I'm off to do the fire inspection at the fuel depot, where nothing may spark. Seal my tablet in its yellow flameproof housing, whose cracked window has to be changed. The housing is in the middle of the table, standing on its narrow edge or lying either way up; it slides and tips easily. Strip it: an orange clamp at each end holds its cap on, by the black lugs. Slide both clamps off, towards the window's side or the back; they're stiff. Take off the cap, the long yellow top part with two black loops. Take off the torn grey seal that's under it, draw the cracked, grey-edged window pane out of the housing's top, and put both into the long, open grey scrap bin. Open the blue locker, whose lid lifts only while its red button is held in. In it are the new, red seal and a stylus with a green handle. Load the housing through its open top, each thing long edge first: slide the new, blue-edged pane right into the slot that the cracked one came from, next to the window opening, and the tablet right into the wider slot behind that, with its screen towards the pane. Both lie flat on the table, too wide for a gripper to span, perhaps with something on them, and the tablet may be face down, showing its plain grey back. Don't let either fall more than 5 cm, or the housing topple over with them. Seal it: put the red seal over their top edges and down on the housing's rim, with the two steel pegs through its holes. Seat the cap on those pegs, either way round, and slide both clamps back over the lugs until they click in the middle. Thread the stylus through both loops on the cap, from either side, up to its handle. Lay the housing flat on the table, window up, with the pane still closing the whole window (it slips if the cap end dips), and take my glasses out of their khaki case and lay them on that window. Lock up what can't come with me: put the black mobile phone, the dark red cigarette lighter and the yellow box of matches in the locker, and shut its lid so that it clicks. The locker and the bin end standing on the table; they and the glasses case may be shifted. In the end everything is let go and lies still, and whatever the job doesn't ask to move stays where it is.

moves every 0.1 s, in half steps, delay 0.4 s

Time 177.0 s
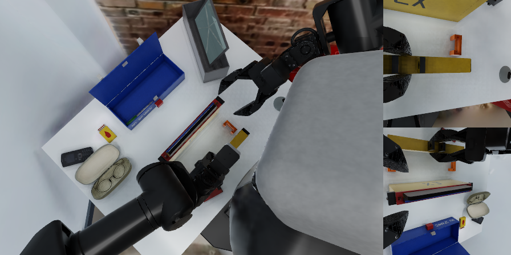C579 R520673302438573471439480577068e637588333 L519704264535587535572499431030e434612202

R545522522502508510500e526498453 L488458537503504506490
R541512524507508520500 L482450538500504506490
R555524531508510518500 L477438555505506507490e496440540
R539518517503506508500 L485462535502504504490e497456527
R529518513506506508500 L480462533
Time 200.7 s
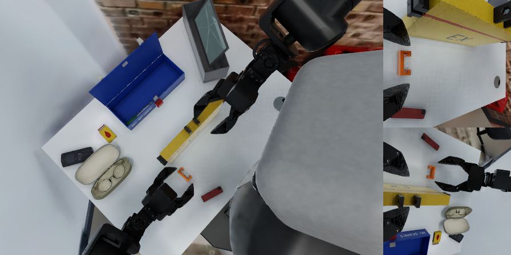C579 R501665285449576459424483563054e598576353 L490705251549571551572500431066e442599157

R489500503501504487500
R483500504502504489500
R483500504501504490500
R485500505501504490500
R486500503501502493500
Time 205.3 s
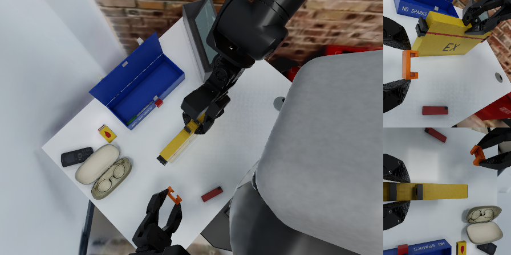C579 R494682286465586464428499569030e570576353 L481687236528564571556549433050e467584132

L522518482531508517490
L528528493530508514490
L528530502530508514490
L523526516531508517490
L513520528531506517490
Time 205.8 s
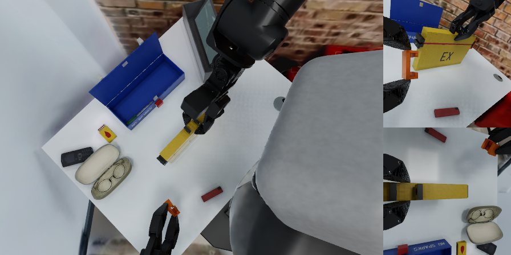C579 R494682286465586464428499569030e570576353 L481683229520548585538577448050e473582129

L505510545529504518490
L500506554528504520490
L497500560526504519490
L497500557522504517490e447554597
L494496548518500513490e473542565
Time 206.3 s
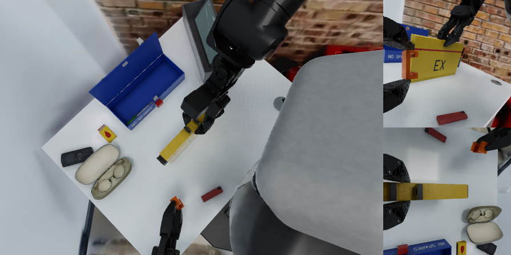C579 R494682286465586464428499569030e570576353 L483688233518524596521594473050e458594140

L493498540513500509490
L490498534512500508490
L489496530510500507490
L491496524509500505490
L494498516
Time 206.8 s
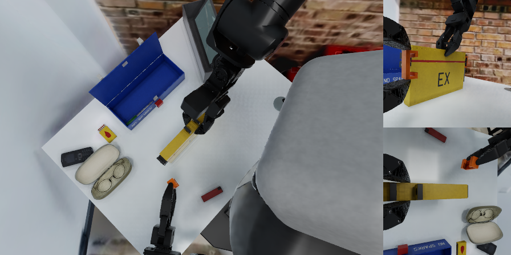C579 R494682286465586464428499569030e570576353 L480688247515506599505600493050e441606163

L494500513
L492498512
L491498513
L491498513
L492500515
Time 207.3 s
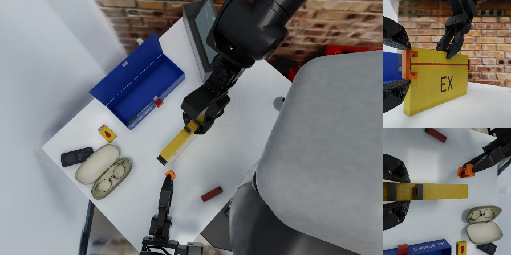C579 R494682286465586464428499569030e570576353 L478687253515500599501600500050e439610168

L492500515
L493498510
L496498504
hold
hold
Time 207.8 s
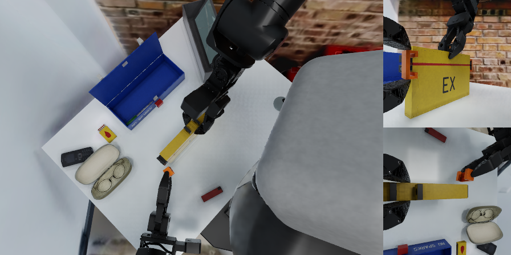C579 R494682286465586464428499569030e570576353 L477687255515500599501600500050e439610169

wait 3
L495500506501500501490
L492500509
L496500507
L497498506
L498498509
L499500510499494501490
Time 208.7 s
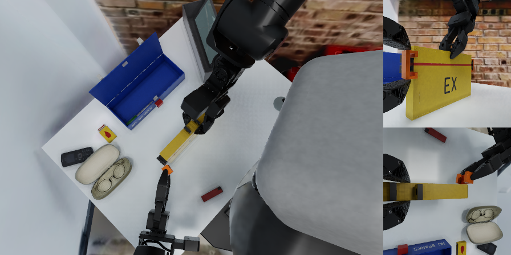C579 R494682286465586464428499569030e570576353 L476687257515500599500600500050e439610170

L503500508499486501490
L503500506500478500490
L503500506501472499490
L500500506500484497490
L500500506
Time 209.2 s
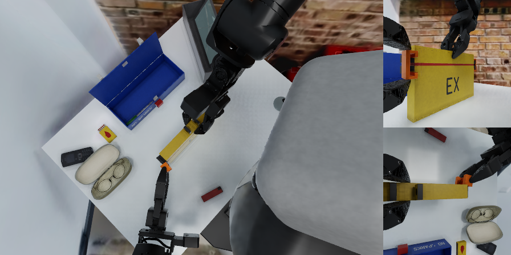C579 R494682286464586464428499569030e570576353 L475687259512500599499600500050e439611171

L496500507
L493500507
L500500500
L500500500
hold
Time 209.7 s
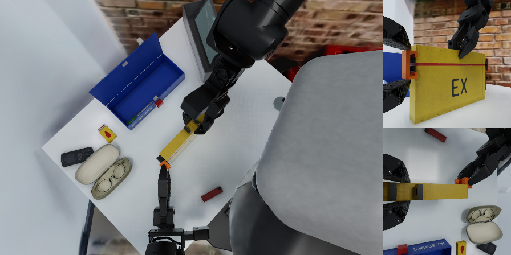C579 R494682286464586464428499569030e570576353 L474687260499500600499600500050e440615171

hold
L496500504
L493500507
L493500507
L491500510
R504502498 L489498512
R504502498 L489500512
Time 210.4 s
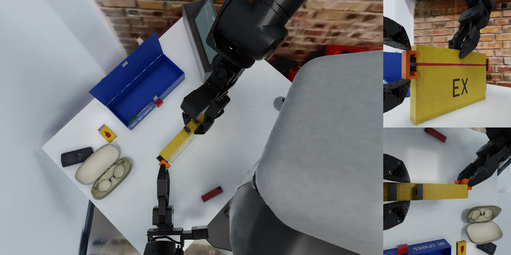C579 R493682286464586464428499569030e570576353 L474687260499500600500600500050e440615171

R504502498 L491498510
R503502500 L492498509
L493498507
L499498504
hold
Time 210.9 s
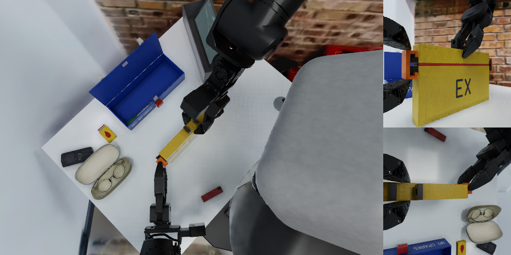C579 R493682286464586464428499569030e570576353 L471687262499500600500600500050e440614171

hold
hold
L499500501500498500519
L499500501500498500518
L501498501500500500516
L501500499500500500507
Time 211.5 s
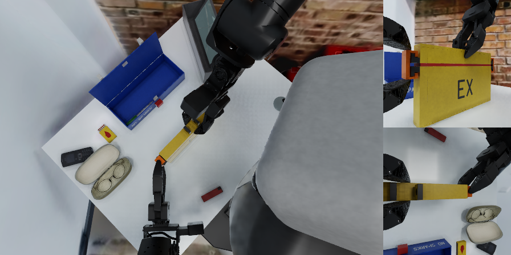C579 R493682286464586464428499569030e570576353 L470687263499500600500600500050e439614171

hold
hold
hold
hold
L499500469499500499500
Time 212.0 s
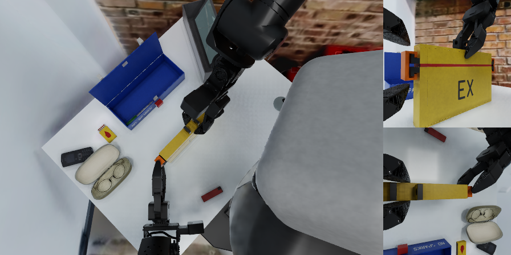C579 R493682286464586464428499569030e570576353 L470687264498500600499600500066e440614171

L499500439497500497500
L495504428494498497500
L478504459485498489460
L463504488476498481460
L450496514475496480464
L449494524474496479482
L446490529474496479492
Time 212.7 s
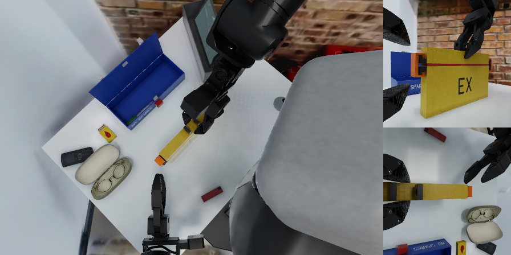C579 R493682286464586464428499569030e570576353 L470687253498504600503600496062e441609164

L443490530475496480500
L445488534476496481500
L446488535475496483500
L454488539474496481500
L458488543475496480500
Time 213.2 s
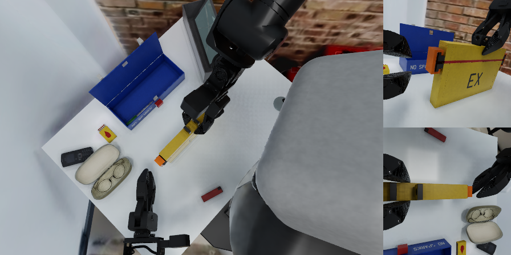C579 R493682286464586464428499569030e570576353 L460690256501532595524592469023e447597150

L467488548476498481500
L471492549474500481500
L474494552474498481500
L476494556472498483500
L484496559471498482500
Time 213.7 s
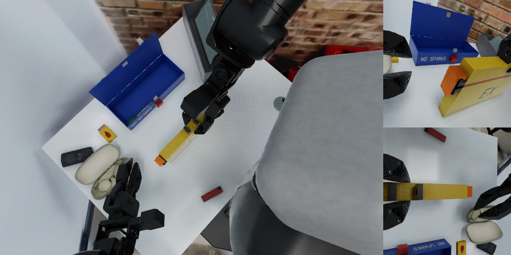C579 R493682286464586464428499569030e570576353 L449690264506555583543573448022e448594148

L485494564472498483500
L490496567471498484500
L495498571471498484500
L501496576472498483500
L501498576471496484500
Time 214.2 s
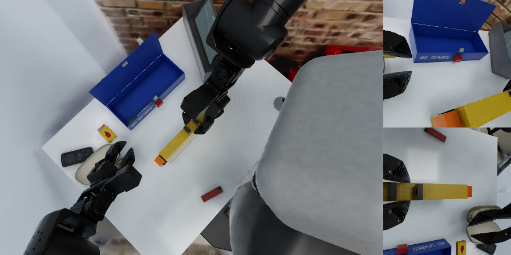C579 R493682286464586464428499569030e570576353 L445691276517574565558546433022e437590165

L499498548484498494500
L502498551485498492500
L504506558472494483500
L503496554484498491500
L501498550485498492500
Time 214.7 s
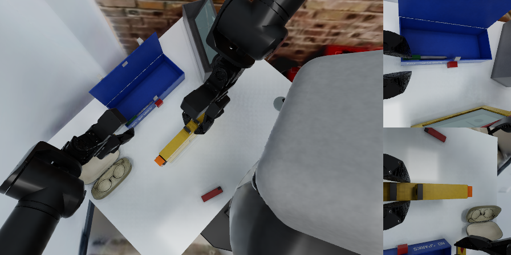C579 R493682286464586464428499569030e570576353 L445691293528585545566517427022e430585193

L502506545478496485500
L503500554484498491500
L497514533490498496500e517508556
L499524518494498497500
L499528507
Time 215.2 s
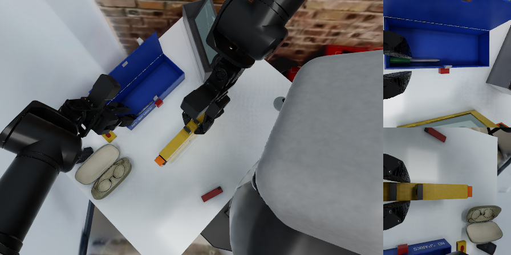C579 R493682286464586464428499569030e570576353 L447692303537588530569495428022e431586212

L500522506497500497500
L500516506
L499514507497500497500
L500512506
L502510507
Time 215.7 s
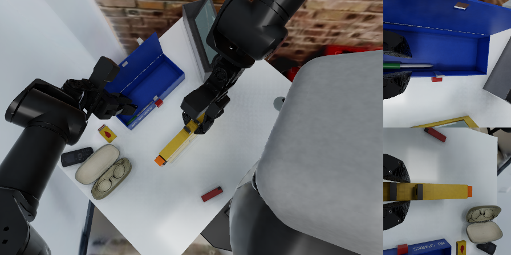C579 R493682286464586464428499569030e570576353 L447696310540589524570487430022e435589225

L502510507499500499500
L502508507
L500504506
hold
hold
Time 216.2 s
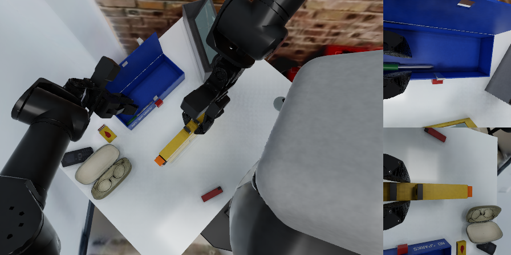C579 R493682286464586464428499569030e570576353 L447700311541588522570485430022e436592228

L500496503
L500496503
hold
hold
hold
L498508493485502502490
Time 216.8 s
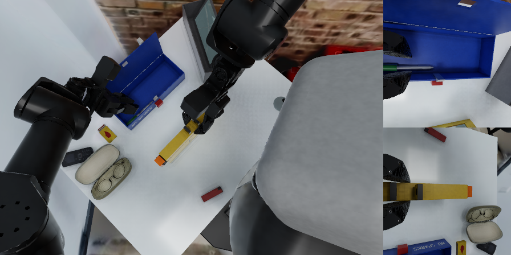C579 R493682286464586464428499569030e570576353 L447701312542588521570484430022e437593230

L495516487469504504490
L497522489468508506492
L492526488468508506500
L491526486472504507500
L494524492480502507500
L495520490486502503500
L495514493492502503500
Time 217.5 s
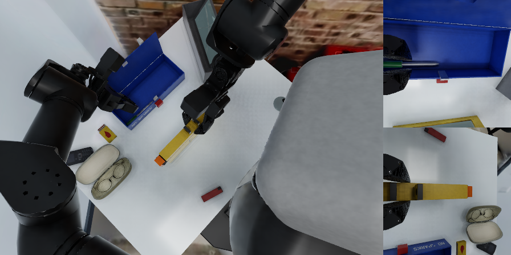C579 R493682286464586464428499569030e570576353 L447703309541591502567471431013e444595240

L498512496
L500514494
L500516494e503522494
L498516496e503524494
L506508500
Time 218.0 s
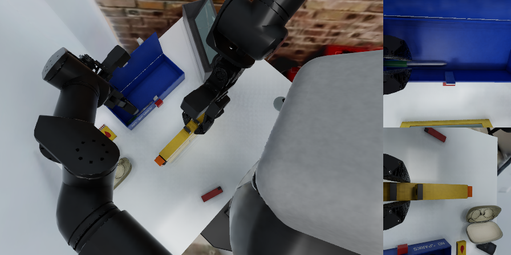C579 R493682286464586464428499569030e570576353 L446707308538592488566464434012e453602250

L500504497
L497502497
L497502497
L498502496
hold
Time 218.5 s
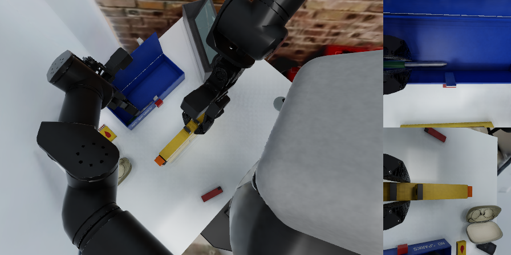C579 R493682286464586464428499569030e570576353 L447710307537592488566464434012e454605249

hold
hold
hold
L500502500
L501506499
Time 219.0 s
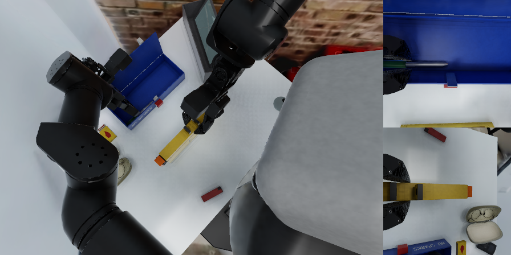C579 R493682286464586464428499569030e570576353 L447710307537592488566464434012e453605249

L503508500
L503510500
L504510501
L506510500
L504508501
L504508501e507518498
L506510500e507520498
L510508501
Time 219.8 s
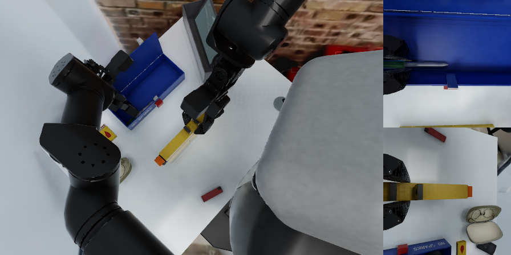C579 R493682286464586464428499569030e570576353 L447712306537592488567464434012e454607249

L504506498
L504504498
L504502498
L504500498
L503500500
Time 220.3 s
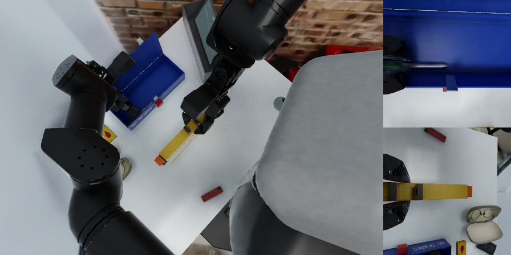C579 R493682286464586464428499569030e570576353 L447714306537592488567465434012e454609249

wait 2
L503500500499500499488
L503500500499500499488
L499500501500498500492
L497500500500498500492
L497500500500500500492
hold
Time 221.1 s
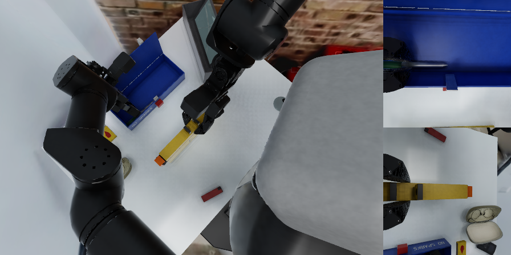C579 R493682286464586464428499569030e570576353 L448714306538592487566464434008e455609249

hold
hold
hold
L499496507505500507492
L501492514509500511492
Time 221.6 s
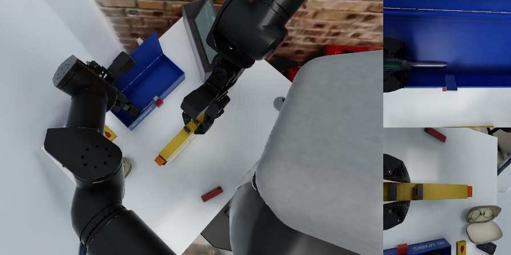C579 R493682286464586464428499569030e570576353 L448714306538592488566464435008e455609249

L503492524518500516492
L503494532524498522492
L506492532524500524492
L509494532522500523492
L511498524516500515492
L509502514510500507492
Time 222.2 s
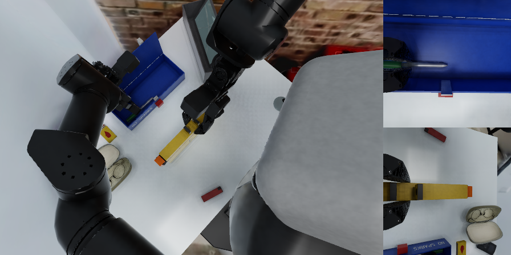C579 R493682286464586464428499569030e570576353 L447714310527596497571478433008e450605246

L503502506506500503514
L503502500500500500514
L501500499500500500512
L500500500500500500505e498508496
hold
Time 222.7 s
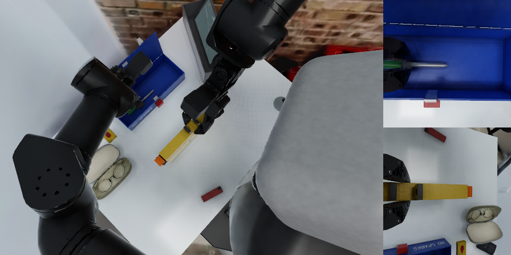C579 R493682286464586464428499569030e570576353 L448714317512599512572499431008e445602241

hold
hold
hold
L490496491508500494500
L484494482516500485500
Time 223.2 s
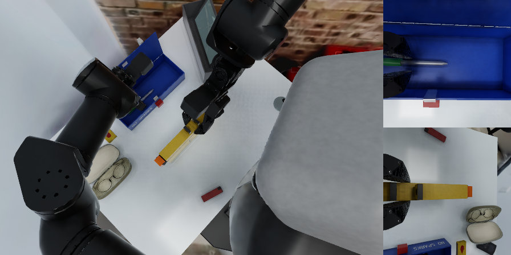C579 R493682286464586464428499569030e570576353 L448714317512599512572499431020e445603240

L481498482509498490500
L487500485508498491500
L495496490514502488500
L482500481512500490500
L491500489505500494500
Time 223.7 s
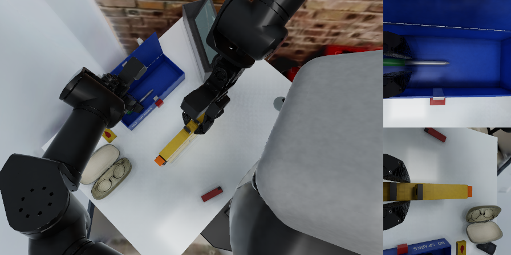C579 R493682286464586464428499569030e570576353 L446713315518597518573500431020e441603234

L495500493505500494500
L496498496507500493500
L490500488507498493500
L491498492508500494500
L491500489507500493500
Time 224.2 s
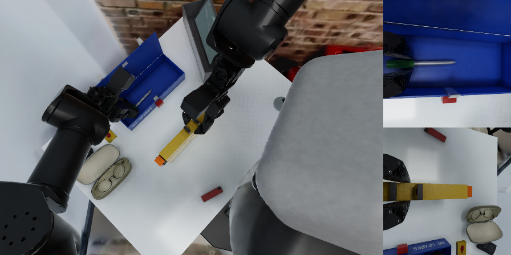C579 R493682286464586464428499569030e570576353 L444713312525593526572500431020e437604225

L495500493504500496500
L493502496
hold
hold
hold
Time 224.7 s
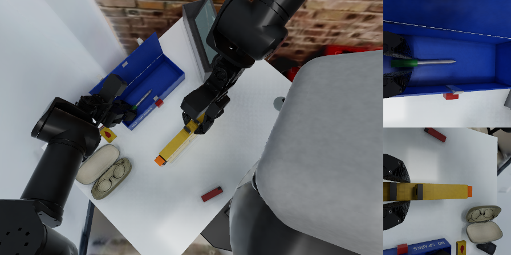C579 R493682286464586464428499569030e570576353 L442712310531590532572499431020e435605220

L497502497500492500500
L495502493500484500500
L498502490500488500500
L501504496
L501506499
L501508499
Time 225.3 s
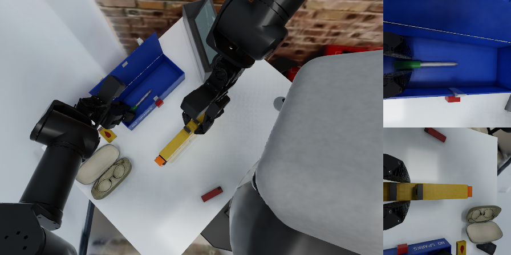C579 R493682286464586464428499569030e570576353 L441713310529590533575500434020e435606219

L501508501
L501508501
L500508503
L499506501
hold
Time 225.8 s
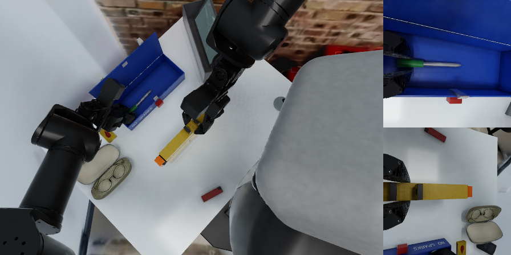C579 R493682286464586464428499569030e570576353 L441714309528589535578500437020e435606217

hold
hold
L501502499
L501500499
L501500499500500500479
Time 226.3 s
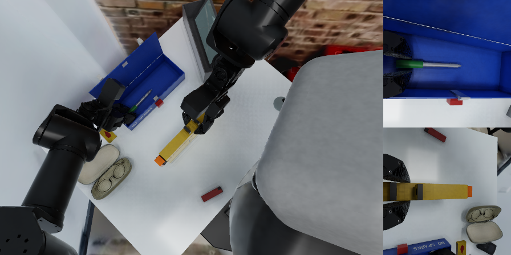C579 R493682286464586464428499569030e570576353 L441715309528589535578500437020e435607217

L501500499500500500479
L501500499500500500487
L501500499500500500487
L501500499500500500487
hold
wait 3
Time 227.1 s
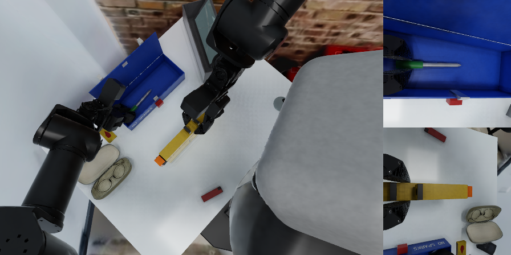C579 R493682286464586464428499569030e570576353 L441715309528589535578500437013e435607217

R503492503501508499490
R503484506501516499490
R499484510500526500490
R491486510499534504490
R489488509499536504490
R490486505499536504490
R490486502497534506490
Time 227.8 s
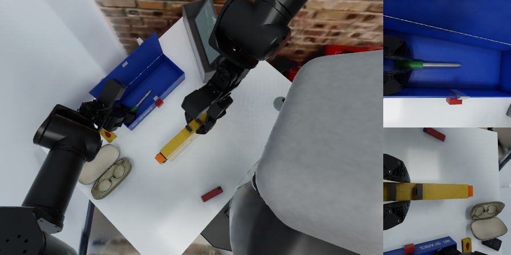C579 R495682287463587468434500575030e571576353 L441715309528589535578500437013e435607217

R489486503497536506490
R489486506497538506490
R490486502497536503490
R489486503497536503490
R487486505497536506490
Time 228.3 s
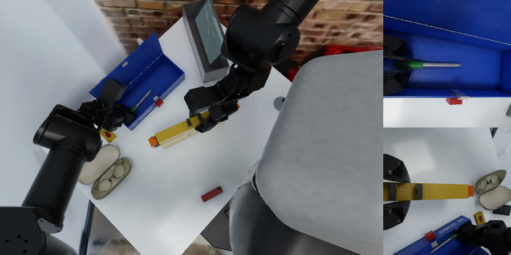C579 R496682291454587483463499593030e574579354 L441715309528589535578500437013e435607217

R489492501497520506490
R490498496499506504490
R489500498
R491498498500502503523
R493496499499500501523
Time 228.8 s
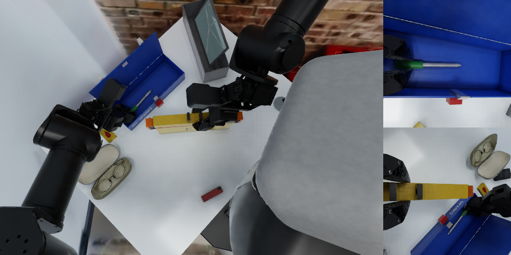C579 R496681293451587498494499600030e575585354 L441715309528589535578500437013e435607217

R494496500499500501520
R494496503500502503508
R494496503
hold
hold
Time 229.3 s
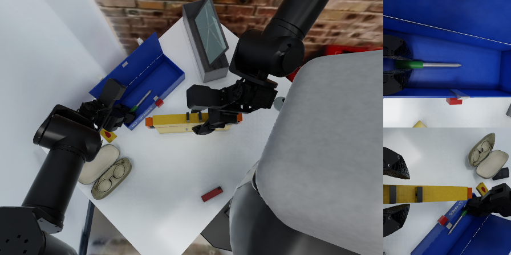C579 R495682292450586498496500600047e574586354 L441715309528589535578500437014e435607217

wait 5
R500454500 L500454500
R500410500 L499408501
R513406512498502509500 L500380506503508500490
R535428521494504513500 L507380501504514498490
R558472523489506512500 L510406495506520500490
R563504525488508513500 L511430491506524503490e492454482
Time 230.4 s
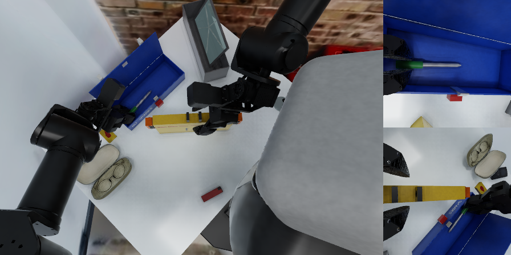C579 R495676292450586498497500600051e578584354 L441710307528590534578499437014e434604215

R570522524485510511500 L515444487504524501490e495460485
R572522522485510511500 L512450484503526500490
R570520524485512511500 L512452484504526501490
R569520522484512512500 L513454485504524501490
R568522524485512513500 L516460485504526498490
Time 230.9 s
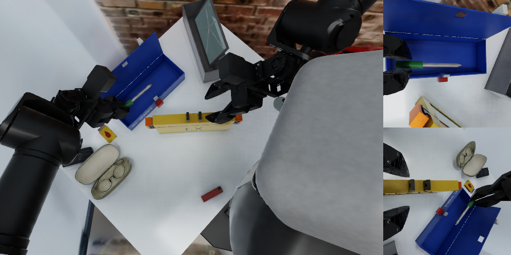C579 R506665298439579494501508600051e608583349 L443687306534589531567501426014e430590209

R569522525485512511500 L513468485506526500490
R569522522485512511500 L512472484504524501490
R568528527491512513500 L513476482503526500490
R570536521492512515500 L516482482503528500490
R563538511492512512500 L511488485504524501490
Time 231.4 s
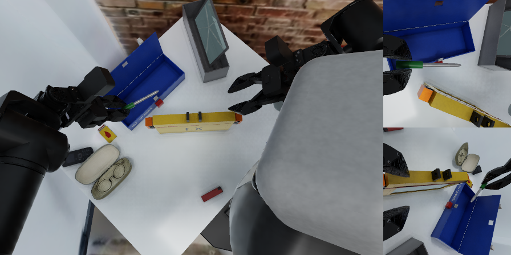C579 R523669304429569490506521598051e646593320 L447676301540588525548503412014e430585205

R553548505502514515500 L513492482506528500490
R544556499512514522500 L516496477506534500490
R530564479515510516500 L523504478503530500490
R510558468520506513500e493560437 L530506482503526500490
R482536457519494506500e492550461 L538508491503518500490
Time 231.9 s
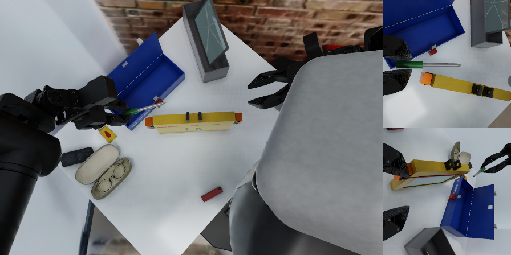C579 R537675311418557494511526596051e659591291 L451672296545587517525506403014e429584204

R474526455513488495500 L537510498500508500490e502492510
R470508462513488495500 L534510501e502490510
R474504466508488494500 L518502501
R477502471505490494500 L510498501
R481496480504492496500 L504496504
